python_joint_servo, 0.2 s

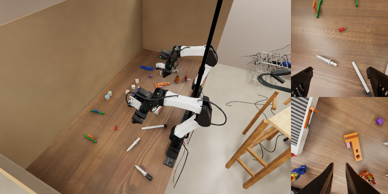R joints 9 78 67 -63 1 -14, 282 -207 179, 28 3 -96, 37 -92 8, 21. L joints 7 63 63 -59 -2 1, 266 290 228, 51 9 -86, 13 -99 -3, 91. Camera -65 832 1046, 31 -62 -72, -90 -44 0
right.servo_j([0.158, 1.359, 1.171, -1.098, 0.018, -0.244])
right.gripper.move(0.021)
left.servo_j([0.126, 1.096, 1.091, -1.029, -0.035, 0.012])
left.gripper.move(0.091)

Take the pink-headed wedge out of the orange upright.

right.servo_j([0.079, 1.469, 1.130, -1.049, -0.029, -0.437])
right.gripper.move(0.020)
left.servo_j([0.277, 1.104, 1.015, -0.982, 0.073, 0.145])
